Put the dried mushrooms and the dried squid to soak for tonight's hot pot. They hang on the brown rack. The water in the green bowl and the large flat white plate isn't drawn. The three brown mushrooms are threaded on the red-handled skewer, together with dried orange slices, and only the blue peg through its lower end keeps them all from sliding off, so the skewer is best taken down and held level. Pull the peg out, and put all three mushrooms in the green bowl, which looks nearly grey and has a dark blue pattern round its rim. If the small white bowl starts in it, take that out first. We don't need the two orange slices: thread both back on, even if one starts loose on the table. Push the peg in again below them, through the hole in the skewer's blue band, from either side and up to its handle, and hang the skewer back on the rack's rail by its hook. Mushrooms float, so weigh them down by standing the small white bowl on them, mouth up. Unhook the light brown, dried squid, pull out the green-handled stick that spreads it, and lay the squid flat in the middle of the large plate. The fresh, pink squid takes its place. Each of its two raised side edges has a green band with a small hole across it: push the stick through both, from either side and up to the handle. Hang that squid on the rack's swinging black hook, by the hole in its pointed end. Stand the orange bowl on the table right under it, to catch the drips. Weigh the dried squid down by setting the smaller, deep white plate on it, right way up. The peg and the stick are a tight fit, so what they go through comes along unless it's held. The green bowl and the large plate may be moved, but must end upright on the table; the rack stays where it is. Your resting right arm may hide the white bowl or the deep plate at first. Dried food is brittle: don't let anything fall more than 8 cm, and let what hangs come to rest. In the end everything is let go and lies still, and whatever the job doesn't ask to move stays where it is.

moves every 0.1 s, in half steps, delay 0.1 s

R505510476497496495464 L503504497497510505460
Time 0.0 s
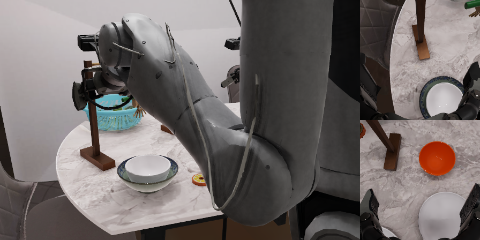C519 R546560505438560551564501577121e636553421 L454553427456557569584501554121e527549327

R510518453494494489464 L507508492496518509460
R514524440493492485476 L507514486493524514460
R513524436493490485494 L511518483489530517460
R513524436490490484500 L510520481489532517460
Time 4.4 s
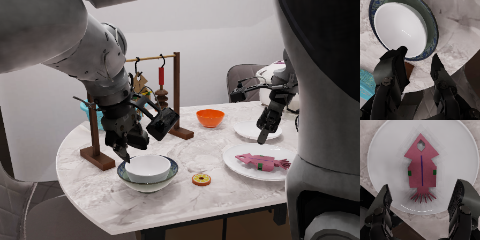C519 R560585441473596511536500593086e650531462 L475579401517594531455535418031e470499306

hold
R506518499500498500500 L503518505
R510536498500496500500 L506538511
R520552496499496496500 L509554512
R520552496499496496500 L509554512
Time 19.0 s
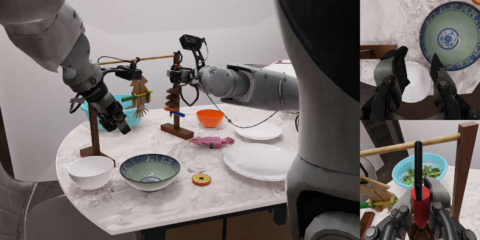C519 R493548492430501571570520569007e614553428 L468572425534584542572506430029e461490327

R527518500473502528493 L533484519492470481500
R525518501473502526493 L533484521492470481500
R525518501473500526493 L536484523494470481500
R527518500473502528493 L534484523494468483500
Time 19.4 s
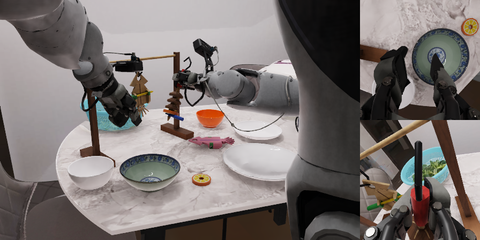C519 R498551492430500571563546562007e616554421 L474568429535581546586491450029e461489327

R527520500473502526493 L536484523494470483500
R524520499473500526493 L536482523494470481500
R525516503473502528493 L534482523494470481500
R527518502473502526493 L536484523496470480500
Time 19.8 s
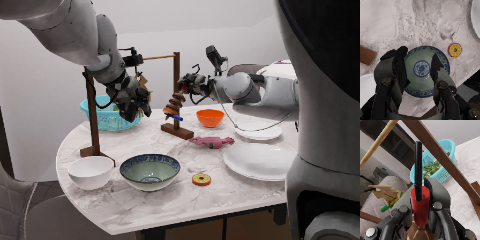C519 R502554492430500571551569551007e618554414 L480565434534579551594478473029e461489327

R527518500473500526493 L537486521496470480500
R527518500473500526493 L537486521494470481500
R525520501473502526493e500494463 L538484523494470481500
R525518501473502526493e501494465 L538482525496470480500
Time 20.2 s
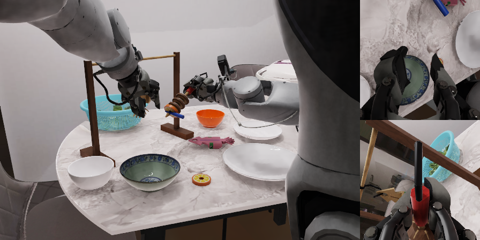C519 R507558492429500571535587535007e620553408 L486562439531577555593464497029e461490328

R525520501471502527493 L538482525496470480500
R525518501473500526493 L538484525494470481500e504524507
R525518501473500528493 L538482525494470481500e504528509
R527518500473502528493 L538482525496470480500
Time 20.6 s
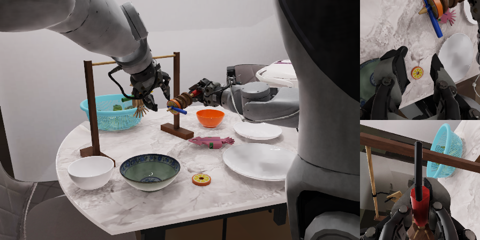C519 R511561492429500571516597517007e620552402 L492558443528576559585452521029e461493330

R525520501473502526493 L536482525496470480500
R514514499485500514493 L526490515497482488500
R514512499488500511493e513500501 L523490513498486490500
R514512499483500516493e515500503 L521492514497480488500
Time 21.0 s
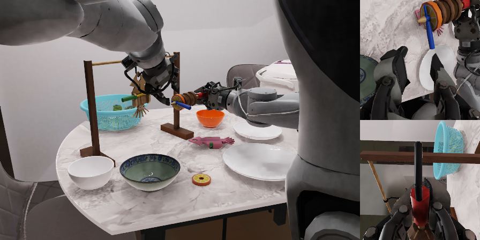C519 R515564493430500571502600503007e620551399 L497556447525575561575445536029e462496332

R516512499485500516493 L526488515499482488500
R508506498492500510493 L516494509499490494500
R504504499 L512494510499492494500
L512494510499490494500
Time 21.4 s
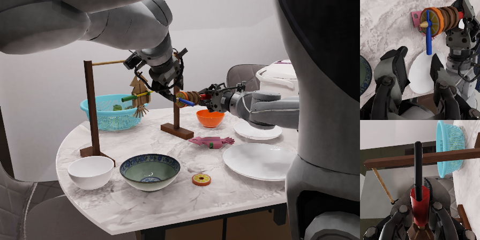C519 R517565493430499571492599493007e622551399 L500554450523575562566441547029e462499334

L514494509499490494500
Re510502510 L516494509498490492500
Re511502512 L514494509500490492500
L512494508501490494500
